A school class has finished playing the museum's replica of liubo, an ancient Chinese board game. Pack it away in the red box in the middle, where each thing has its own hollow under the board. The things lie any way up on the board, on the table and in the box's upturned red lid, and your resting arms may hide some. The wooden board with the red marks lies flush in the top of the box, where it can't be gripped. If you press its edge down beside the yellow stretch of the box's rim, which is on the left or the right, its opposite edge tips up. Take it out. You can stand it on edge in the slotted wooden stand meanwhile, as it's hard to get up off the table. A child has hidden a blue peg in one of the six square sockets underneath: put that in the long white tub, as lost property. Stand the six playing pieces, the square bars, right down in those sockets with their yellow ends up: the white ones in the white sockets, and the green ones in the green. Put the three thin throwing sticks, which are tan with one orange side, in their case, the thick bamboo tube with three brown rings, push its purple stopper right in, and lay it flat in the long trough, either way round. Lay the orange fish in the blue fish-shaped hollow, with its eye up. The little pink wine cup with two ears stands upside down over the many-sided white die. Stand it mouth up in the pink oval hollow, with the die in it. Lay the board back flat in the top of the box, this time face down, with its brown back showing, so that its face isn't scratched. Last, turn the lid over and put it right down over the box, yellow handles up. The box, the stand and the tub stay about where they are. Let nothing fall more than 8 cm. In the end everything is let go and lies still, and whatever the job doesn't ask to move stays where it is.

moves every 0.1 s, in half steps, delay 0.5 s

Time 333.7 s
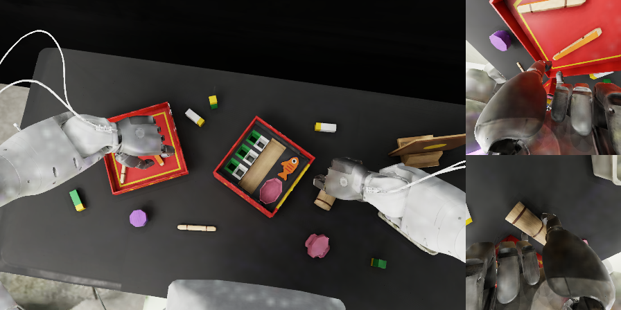C579 R562756280514596523586500449053e595639228 L454743292508599489583500555021e402635250

R500488500
R500476500
R502472502
R502472500
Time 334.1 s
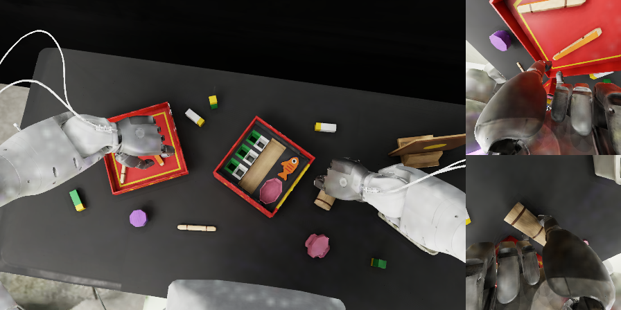C579 R562757280514596523586500449037e594639229 L454743292508599489583500555021e402635250

R502472500
R502472502
R502472502e498470502
R502474500e496472503
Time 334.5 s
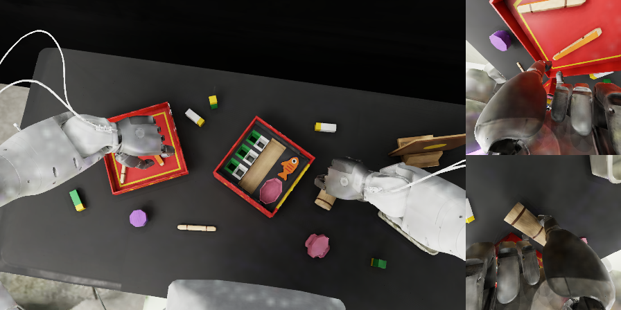C579 R562753280513596523586500449037e595636229 L454743292508599489583500555021e402635250

R498472502
R500472502
R500472502
R500472500
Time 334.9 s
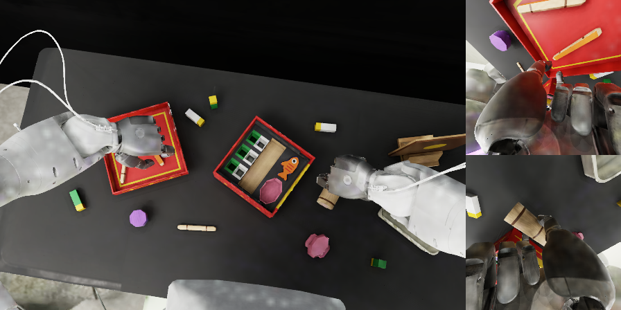C579 R562748280514596523586500449037e597631228 L454743292508599489583500555021e402635250

R502472500
R502472500
R502472500
R502474502
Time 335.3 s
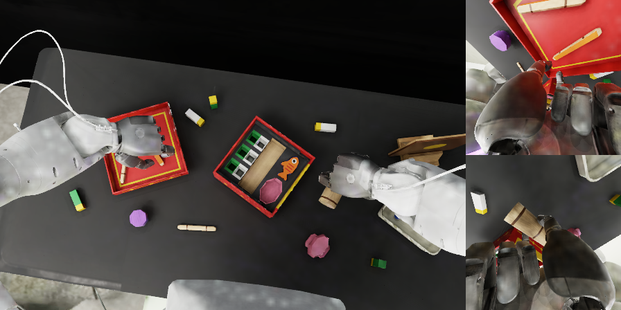C579 R562742280514596523586500449037e597626227 L454743292508599489583500555021e402635250

R500486502
hold
hold
hold
